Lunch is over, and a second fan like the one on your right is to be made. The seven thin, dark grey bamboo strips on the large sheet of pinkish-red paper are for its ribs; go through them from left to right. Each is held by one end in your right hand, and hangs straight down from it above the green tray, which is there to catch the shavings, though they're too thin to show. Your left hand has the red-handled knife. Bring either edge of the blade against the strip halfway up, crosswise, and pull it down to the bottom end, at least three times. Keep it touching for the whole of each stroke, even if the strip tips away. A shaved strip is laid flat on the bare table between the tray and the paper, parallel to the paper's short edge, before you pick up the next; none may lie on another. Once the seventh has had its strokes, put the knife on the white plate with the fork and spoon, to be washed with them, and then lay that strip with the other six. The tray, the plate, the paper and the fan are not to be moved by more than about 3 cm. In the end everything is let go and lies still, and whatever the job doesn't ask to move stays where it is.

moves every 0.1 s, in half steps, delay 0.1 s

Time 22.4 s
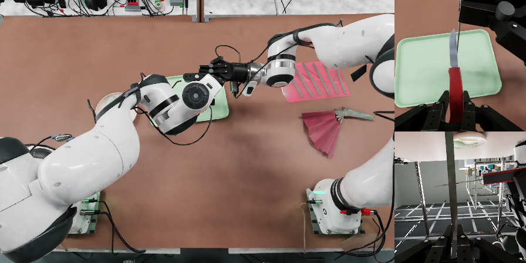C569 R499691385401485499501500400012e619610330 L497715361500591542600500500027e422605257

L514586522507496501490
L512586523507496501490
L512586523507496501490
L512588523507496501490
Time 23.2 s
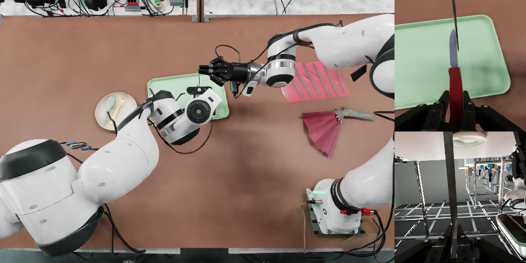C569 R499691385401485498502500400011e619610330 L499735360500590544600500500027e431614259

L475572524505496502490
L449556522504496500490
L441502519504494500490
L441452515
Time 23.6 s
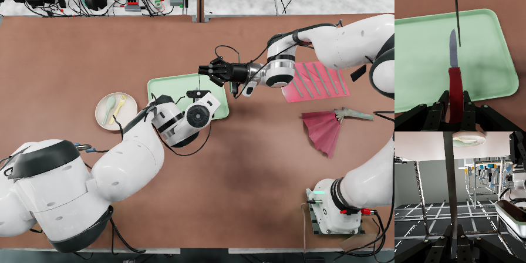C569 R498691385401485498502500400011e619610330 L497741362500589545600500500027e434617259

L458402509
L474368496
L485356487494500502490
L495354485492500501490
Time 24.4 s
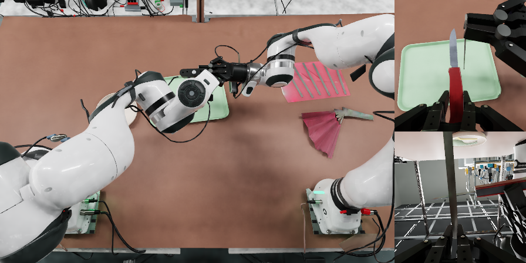C569 R498691385401484498502500400011e619610330 L495708363501589545600498501027e419604255

L530538504
L530558509502496506490
L525570517504496505490
L523576523506496504490
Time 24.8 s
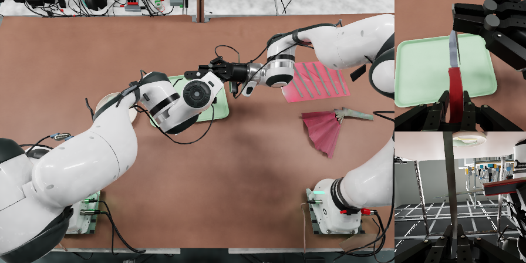C569 R498691385401484498502500400011e619610330 L498711361501590543600499500027e420604256

L523580523507496501490
L523584523507496501490
L523586523507496501490
L521588524507496501490
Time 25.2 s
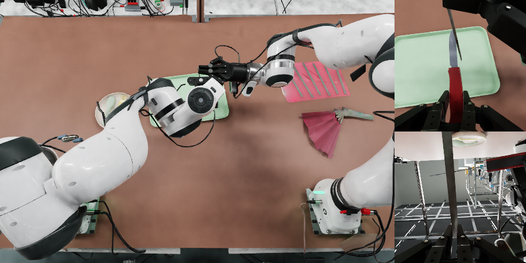C569 R498691385401484498502500400011e619610330 L500720360500590543600500500027e425608258

L521588524507496501490
L521590524506496499490
L521592524504496500490
L519592524504496500490
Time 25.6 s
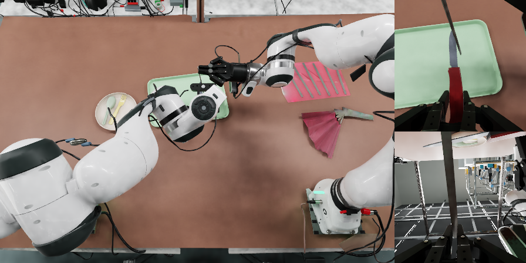C569 R498691385401484498502500400011e619610330 L502729360500590544600500500027e430613259

L517592523504494500490
L513590525504494500490
L482576523504494500490
L452560521504496500490
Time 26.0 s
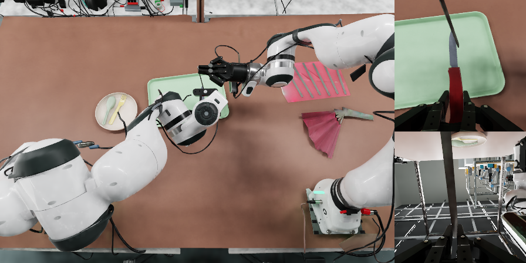C569 R498691385401484498502500400011e619610330 L504738361500590544600500500027e435617260

L438506518503496501490
L434456514
L446404506
L456368495
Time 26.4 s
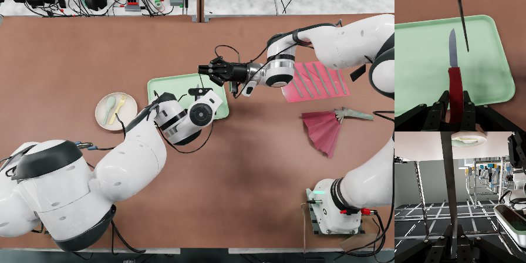C569 R498691385401484498502500400011e619610330 L499737364500588547600499501027e434617259

L467356484494500502490
L475356483493500503490
L489392485493500503490
L502424490
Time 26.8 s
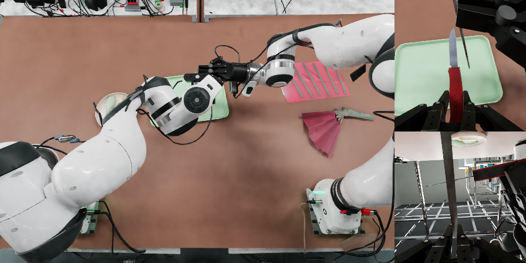C569 R498691385401484498502500400011e619610330 L497714364500588547600499501027e424607256

L517476495
L529512501
L533540505
L536558508
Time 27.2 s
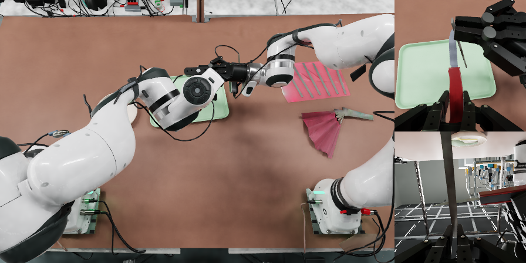C569 R498691385401484498502500400011e619610330 L499708362501590544600499500027e419603257

L531570517504496505490
L531576521505496502490
L532580523507496501490
L532584523509496500490
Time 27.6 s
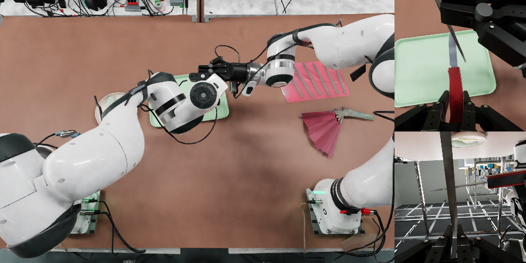C569 R498691385401485499501500400011e619610330 L502715361500591542600500500027e423606259

L531588521507496501490
L531590521507496501490
L529590522507496501490
L530590524506496499490
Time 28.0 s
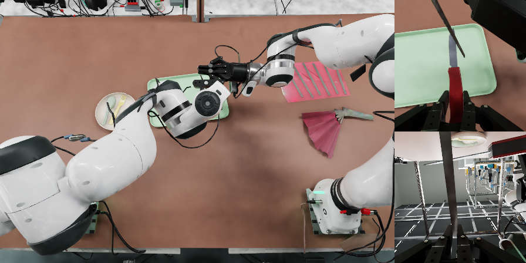C569 R498691385401485498502500400011e619610330 L505724360500590543600500500027e429611259

L528592525504496500490
L527594523504496500490
L526594524504494500490
L523592523504494500490
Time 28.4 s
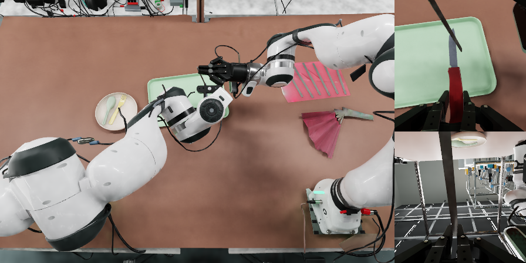C569 R498691385401485498502500400011e619610330 L508733361500590544600500499027e434616260

L490578522504494500490
L457562521
L431512521
L414464518
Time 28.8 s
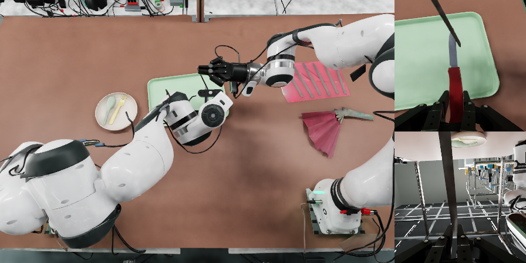C569 R498691385401485498502500400011e619610330 L508739362500589546600500500027e437620261

L411422511
L411394497
L416382487494502501490
L420384481491502504490
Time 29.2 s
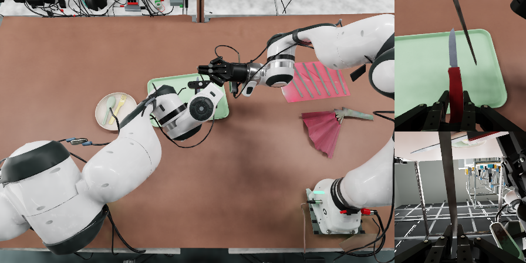C569 R498691385401485498502500400011e619610330 L499727367500587549600499503027e430613258

L428384479491502504490
L436386482491502504490
L456424484493504503490
L474464485494504502490
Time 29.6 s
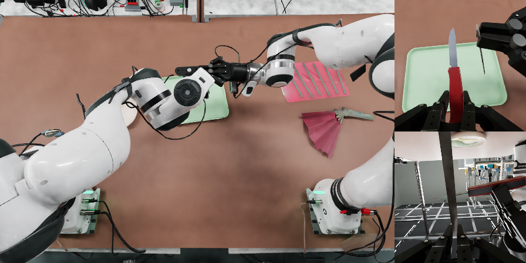C569 R498691385401485498502500400011e619610330 L490707366499588547600499503027e417602256

L486496489
L491508495
L494506501
hold
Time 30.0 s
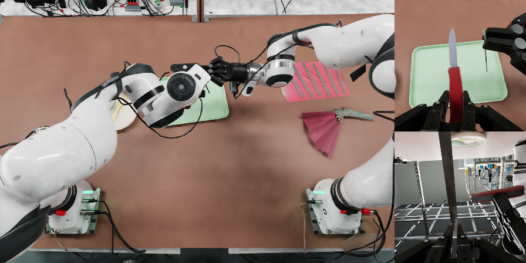C569 R498691385401485498502500400011e619610330 L487704364499589545600499503027e412598256

L500498504
L502498504
L502498504
L502498504
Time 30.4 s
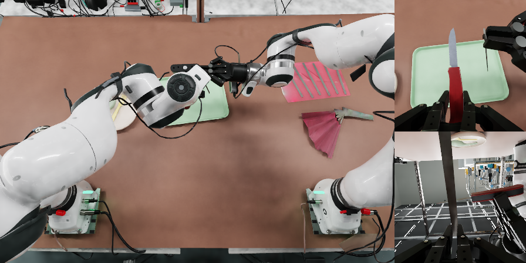C569 R498691385401485498502500400011e619610330 L487705364499589545600500502027e412598256

L502498504
L502498504
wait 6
R512500497505494496490
R524502494508488492490
R545506493518478486490
R563508499522472480490
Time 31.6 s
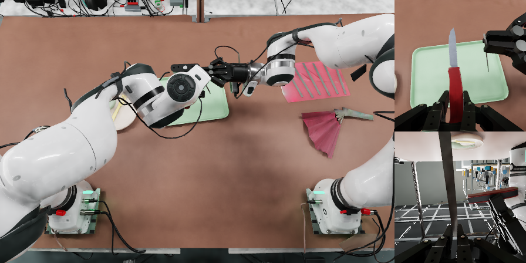C569 R499692383401487493506503400011e619609330 L487704364499589545600500501027e412598256

R574512500525468476490
R575516502526466475490
R572522499526466475490
R568528496526464474490
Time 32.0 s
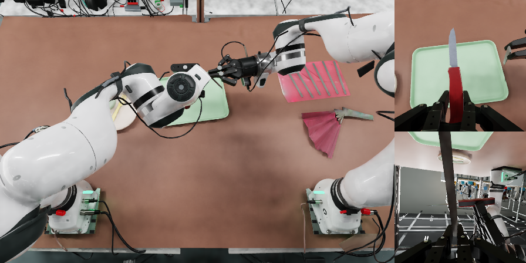C569 R510695381403502475525517404011e622607328 L487704364499589545600500501027e412598256

R563534494526464474490
R559538496526464474490
R555542496526464475490
R553546497526464474490
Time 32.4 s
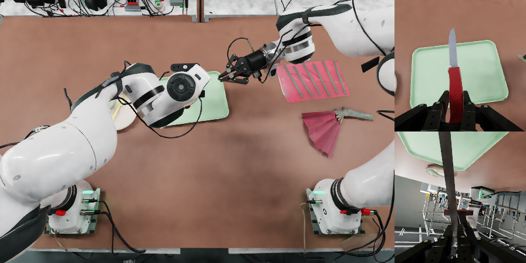C569 R520700380411520459545526415011e623607328 L487704364499589545600500502027e412598256

R547552497526464474490
R542556497526464474490
R539562498526464475490
R537566499526462475490
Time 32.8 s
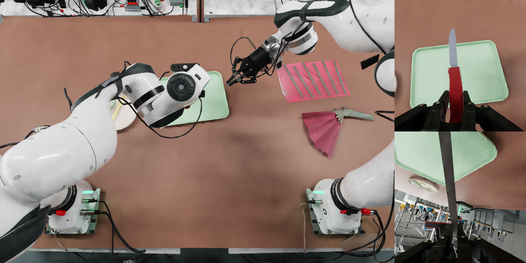C569 R529707378424539447564530430011e622607328 L487704364499589545600500502027e412598256

R534572503528462475490
R530578504529462476490
R526586509531462476490
R522590510532462477490
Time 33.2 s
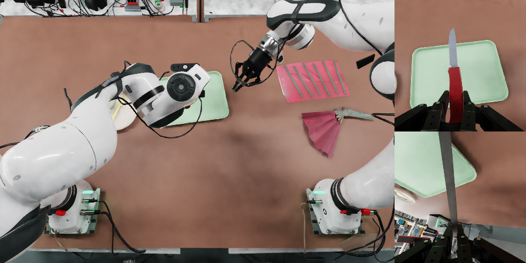C569 R536715376442556441581528448011e619607327 L487704364499589545600500502027e412598256

R518592512532462477490
R516594511530460478490
R514594511529460476490
R512594512529460476490
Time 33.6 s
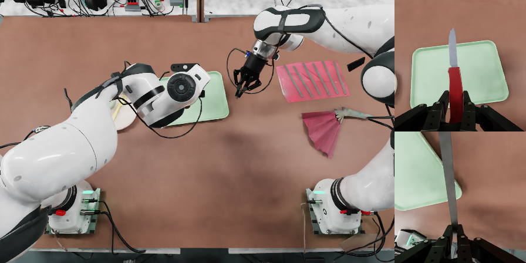C569 R540725375463572442592523469011e614608327 L487704364499589546600500501027e412599256

R508594514531460476490
R508594514531460476490
R506594513531460476490
R506590513527464477490
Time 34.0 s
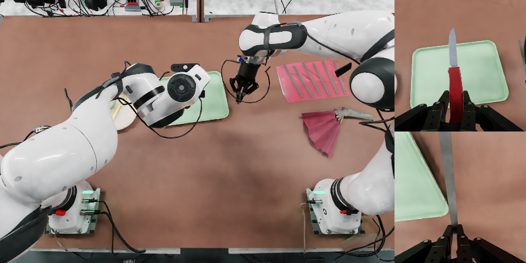C569 R543737375485585449599513492011e608611327 L487704364499589546600500501027e412599256

R503574512519474483490
R502566510514482487490
R503558512509490492490
R506554513508494492490
